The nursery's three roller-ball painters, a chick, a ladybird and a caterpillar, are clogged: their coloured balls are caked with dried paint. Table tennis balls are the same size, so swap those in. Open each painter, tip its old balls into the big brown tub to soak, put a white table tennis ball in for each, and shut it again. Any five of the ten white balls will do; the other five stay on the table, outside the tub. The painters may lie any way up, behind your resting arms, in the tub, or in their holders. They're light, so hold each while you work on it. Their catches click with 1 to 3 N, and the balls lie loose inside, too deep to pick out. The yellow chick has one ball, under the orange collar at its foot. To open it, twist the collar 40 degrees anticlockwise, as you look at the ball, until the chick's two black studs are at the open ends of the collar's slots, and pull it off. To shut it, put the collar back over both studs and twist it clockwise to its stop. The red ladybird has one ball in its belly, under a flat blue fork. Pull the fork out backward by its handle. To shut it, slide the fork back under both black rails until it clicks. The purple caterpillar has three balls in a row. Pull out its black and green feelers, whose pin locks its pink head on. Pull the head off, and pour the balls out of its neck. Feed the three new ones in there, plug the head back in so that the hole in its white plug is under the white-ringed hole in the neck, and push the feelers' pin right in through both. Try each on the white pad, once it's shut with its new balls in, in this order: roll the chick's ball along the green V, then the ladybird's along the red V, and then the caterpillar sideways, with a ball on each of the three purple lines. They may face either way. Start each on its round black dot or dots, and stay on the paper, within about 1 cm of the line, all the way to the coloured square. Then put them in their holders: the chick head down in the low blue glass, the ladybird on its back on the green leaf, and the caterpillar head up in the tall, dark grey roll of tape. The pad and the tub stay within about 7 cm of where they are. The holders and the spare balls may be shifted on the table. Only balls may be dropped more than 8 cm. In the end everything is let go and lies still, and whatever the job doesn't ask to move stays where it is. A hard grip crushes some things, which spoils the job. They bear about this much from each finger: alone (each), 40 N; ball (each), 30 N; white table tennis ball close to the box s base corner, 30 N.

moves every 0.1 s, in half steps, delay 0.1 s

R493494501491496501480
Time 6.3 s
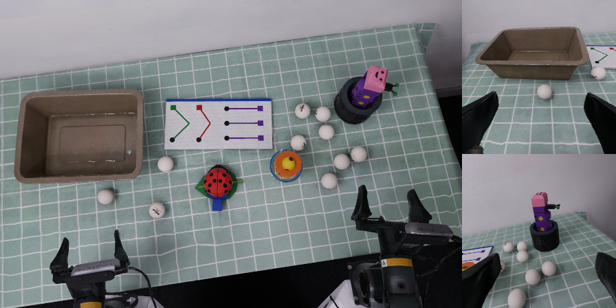C577 R580708274504522597599513494101 L420715252483537591598510515101

R485488505481492503480
R474476511471486503491
R466468515464484503500
R460468521461482502500
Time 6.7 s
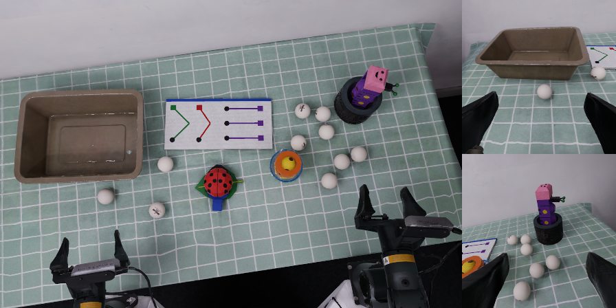C577 R577706275497536593599513498082 L420715252483537591598510515101

R456472523459482501500
R451478526458482498500
R448482529457482496500
R443484529457482494500
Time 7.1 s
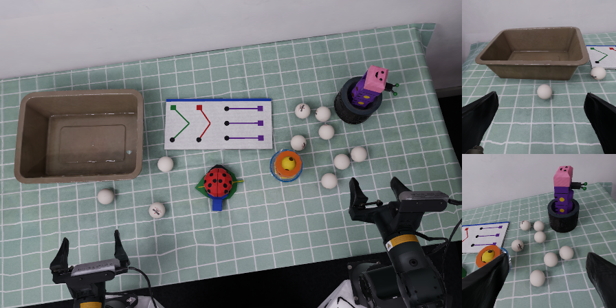C577 R568702279487558581599514506082 L420715252483537591598510515101

R442486531460482493500
R438492531461482489500
R430500530459480488500
R422508527460480486500
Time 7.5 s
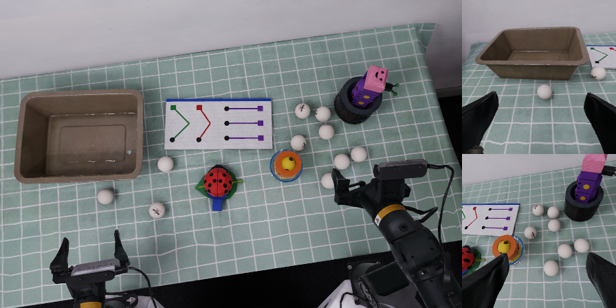C577 R558701284483576563598511513082 L420715252483537591598510515101

R419514524460480486500
R447510515474486490500
R446516511474488490500
R438522510471486486500
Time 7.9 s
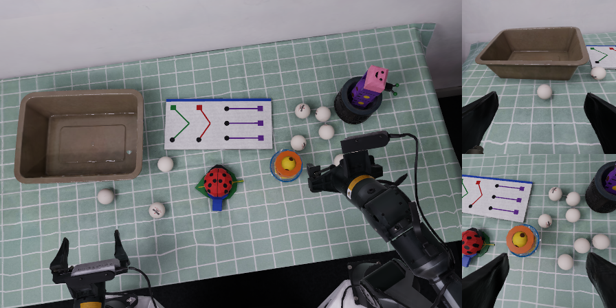C577 R548704287484588546598508520082 L420715252483537591598510515101

R444518510477488489500
R445530508478488489500
R448538507479490487500
R450540508481490488500
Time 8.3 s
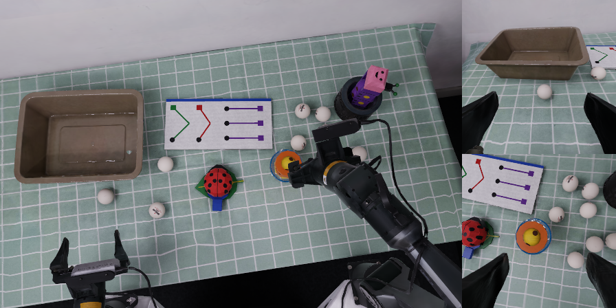C577 R538709289488594532596504527082 L420715252483537591598510515101

R461530506486492492500
R476528507491496496500
R486526507
R492526510
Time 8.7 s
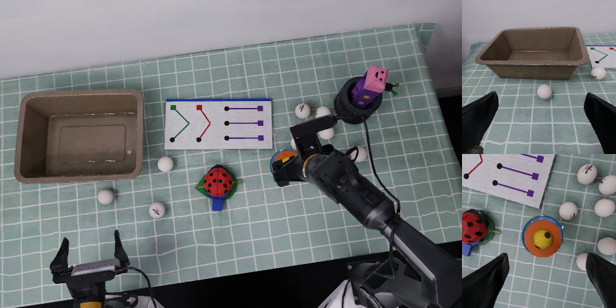C577 R534715290491596525596502529082 L420715252483537591598510515101

R491522512
R494522509
R495522507
R497522507
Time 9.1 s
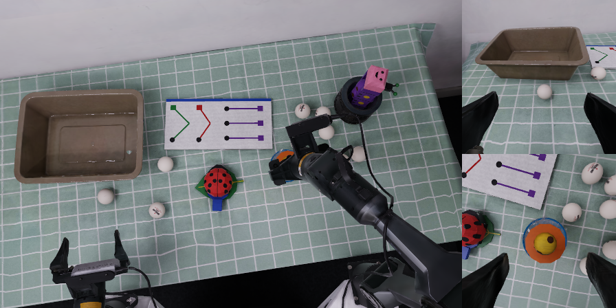C577 R533718291490596525595502530082 L420715252483537591598510515101

R497522507
R498520506
R500514504
R500508504
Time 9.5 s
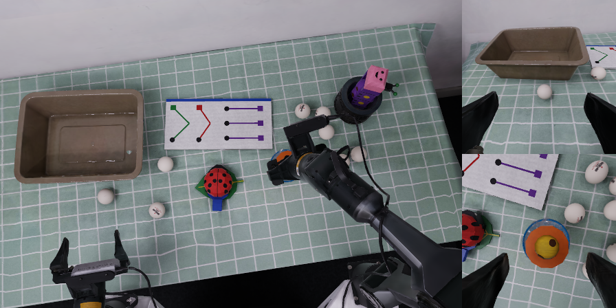C577 R532720291490596525595502530082 L420715252483537591598510515101

R502506505
R503504503
R503504503
R501504503
R501504503
hold
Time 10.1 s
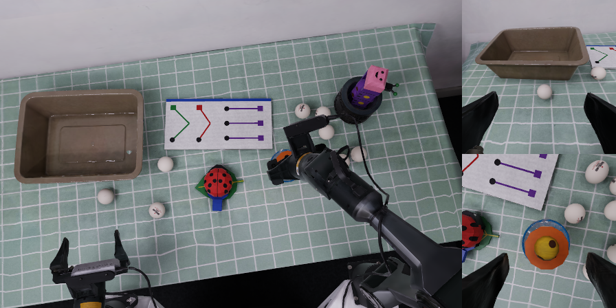C577 R532721292490596525595503530082 L420715252483537591598510515101

hold
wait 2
R497514501
R493526501499500497500
R494534504
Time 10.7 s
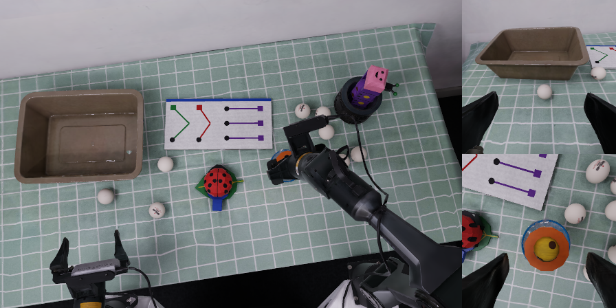C577 R532723292490597524595502530082 L420715252483537591598510515101

R495530507
R497524507
R498514506
R499512504
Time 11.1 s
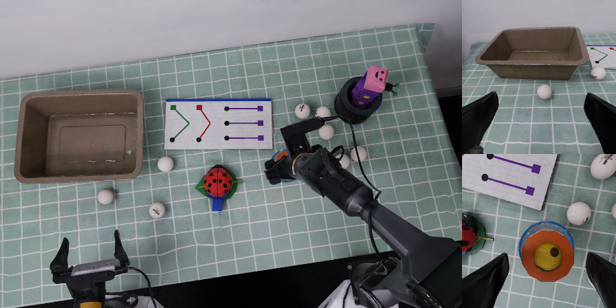C577 R531727293491597524595502530082 L420715252483537591598510515101

R499512504
R498516506
R500516506
R500514506
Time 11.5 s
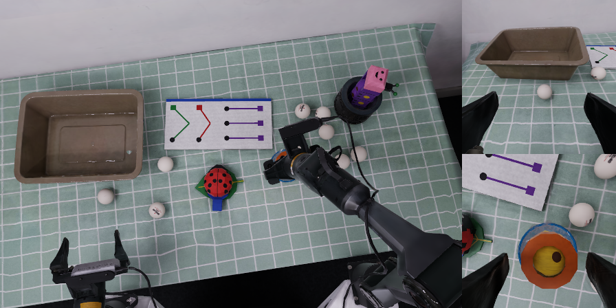C577 R531730293491597524595502530082 L420715252483537591598510515101

R500508504
R501502503
hold
hold
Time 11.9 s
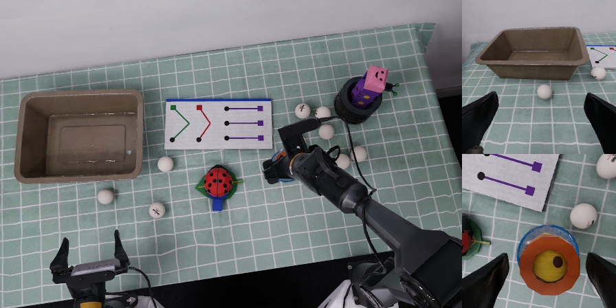C577 R531731294491597524595502530082 L420715252483537591598510515101

R502500501501500498490 L491484507505498509490
R500500500500500500490 L481468514510496517490
R500500500500500500481 L477444525518498526484
R498500499500500500481 L478428534521500534489
R498500499500500500481 L491420539523506535495
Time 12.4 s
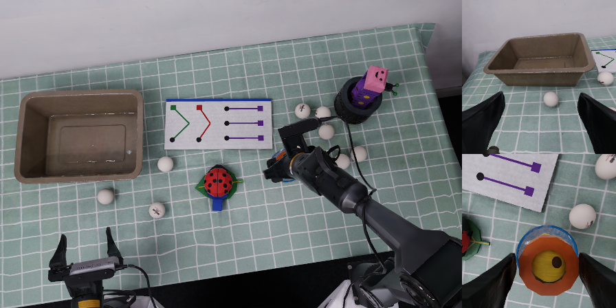C577 R531731294491597524595502530061 L417710255478530593597520517081

R498500499500500500481 L501416541525510536500
R498500499500500500490 L518424542523518535500
R498500499500500500490 L529430542521522534500
R501474498500500500490 L544442541518528531500
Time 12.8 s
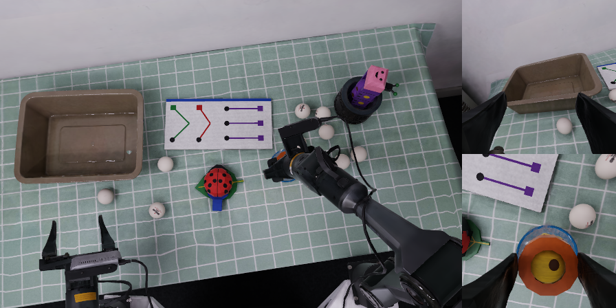C577 R531731294491597524596502530061 L419699261481515597592537512081

R501446498 L555448541516532526500
R500422500 L563460536513536522500
R496406500 L567468531512538520500
R489402496500498506490 L572478524509542516500
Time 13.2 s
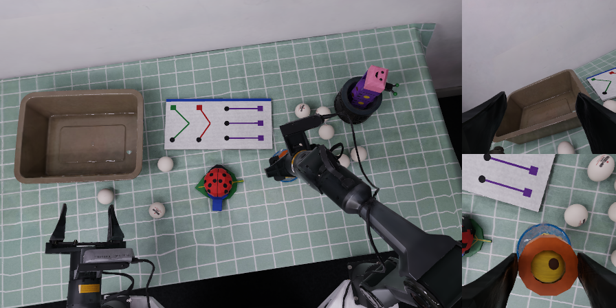C577 R532723294493597524596500529061 L428693267498508600587549498081

R486400492498498510490 L576484520506544511500
R462418476490498524490 L578492514502546505500
R441436464483496536490 L581498508499548504500
R425454455480496544490 L584506499494548500500
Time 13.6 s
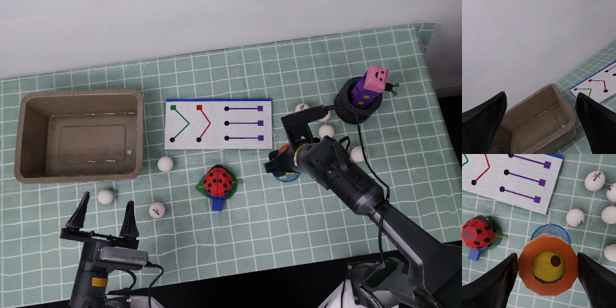C577 R527711292484597520595510530061 L439692269520506598581555480081

R419462455481496548490 L582508494493546497500
R417462459483496549490 L574510488491542494500
R415460464484496552490 L571508485491542494500
R417462465486496552490 L569510478490542492500
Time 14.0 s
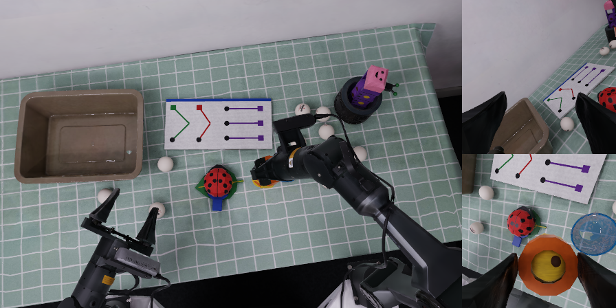C577 R514708284460592507589536528061 L453695267544511589573554458081

R418462463484496552490 L564510474490542492500
R417462460484496552490 L559512470487540489500
R420460462484498550490 L554510468487538489500
R441468474490498535490 L537504478488526491500
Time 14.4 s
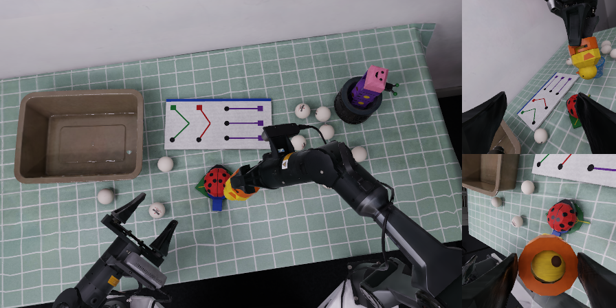C577 R502705278438578497576561524061 L463697262564514576563548438081

R448470479491500533490 L530502484492520493500
R452472481492500531490 L527502491492516493500
R452474481492500531490 L526502493492516493500
R463478485495500524490 L521500496496512494500
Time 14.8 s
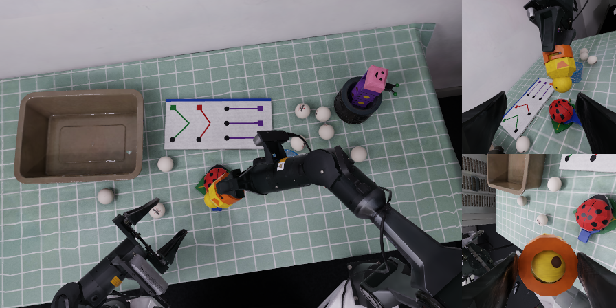C577 R494702275427568494565573520061 L467698260572516568557543430081

R468478489496500522490 L517498505498506495500
R471480493494502519490 L515496510
R473482493494502519490 L510496517
R474482494495502517490 L507500520
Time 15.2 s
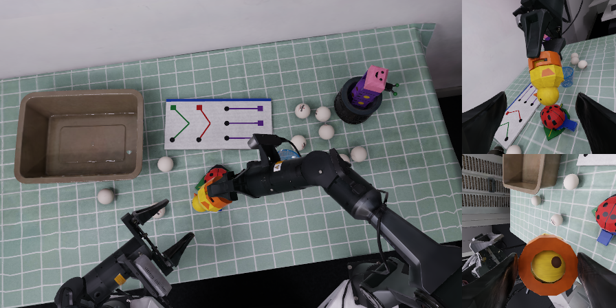C577 R490701273421560493559579517061 L471698259575515564554541427081

R477482493495500517490 L505502519
R477482493495500517490 L505502519
R477482493496502516490 L505502519
R483484495499502513490 L502502516
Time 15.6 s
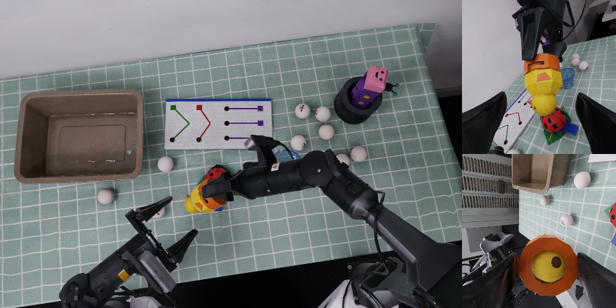C577 R487700273417555492553584514061 L472698261575515564554541427081

R488486497501500509490 L497500512
R493488497500500506490 L496500511
R494488498 L496500509
R494488498 L496500509
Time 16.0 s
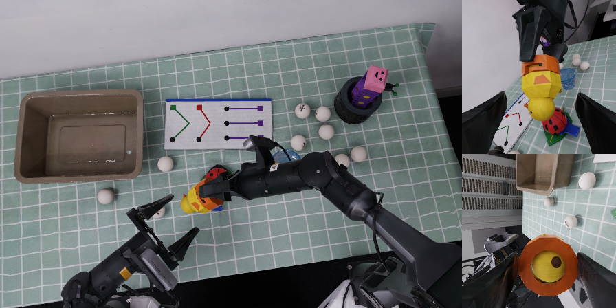C577 R486700273416553493552584514061 L473698261575515565555542427081

R494488498 L497502507
R494490498 L497500507
R497492497 L499500504
R499494497
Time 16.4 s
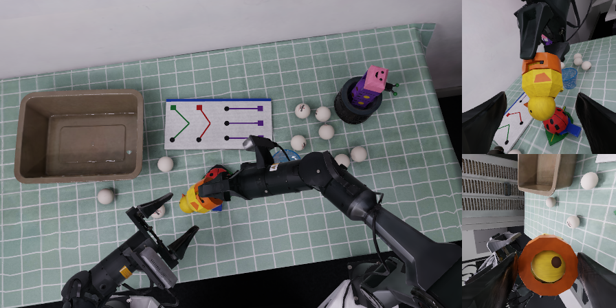C577 R486699273415552493551585513061 L472698262574515566556541428081

R499496497
R499496497
R501496498
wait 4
L509504510501500496500
L519510518
L526510526505500498500
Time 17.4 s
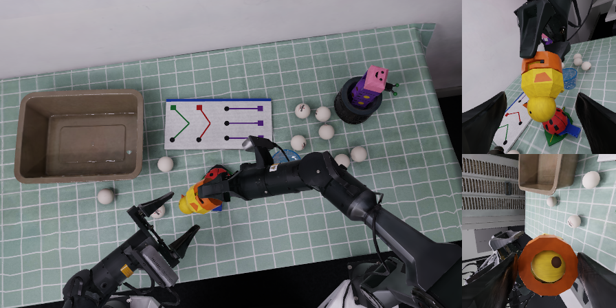C577 R486698272415552492550585513061 L474700264574515565556539427081

L528504526508500497500
L525500525506500496500
L516494515506500496500
L515492510505500498500
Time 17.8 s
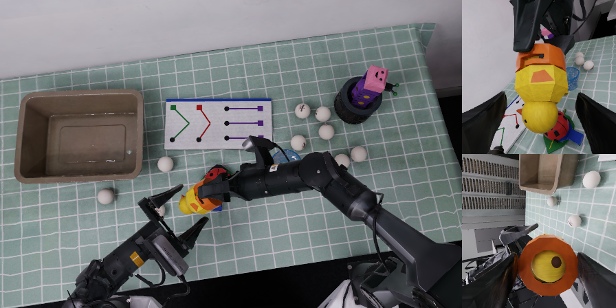C577 R486698272415551492550585513061 L477703268574515566557539427081

L516490509505502498500
L515492510
L515496512
L515498510
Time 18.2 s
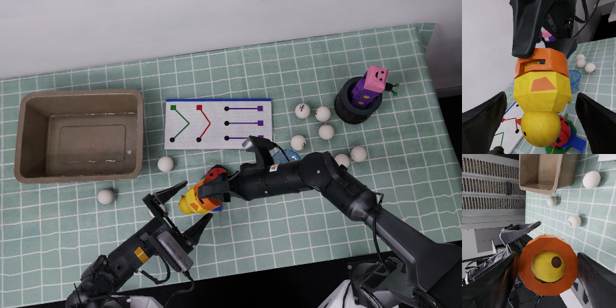C577 R486698272415551492550585513061 L480702270574514566557539427081

L515498510
L510496508
L505494504
L502494501
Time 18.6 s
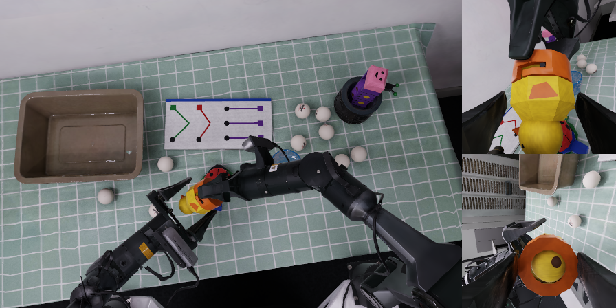C577 R486698272415551492550585513061 L481703271574514566557539428081

L503496499
L503496499
L503496499
L503494499
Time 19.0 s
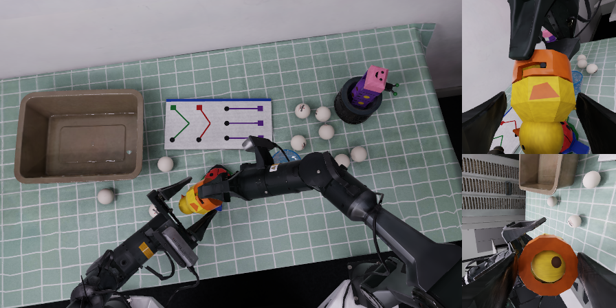C577 R486698272415551492550585513061 L481703271574514566557539428081

L503494499
L501496498
L501496498
hold
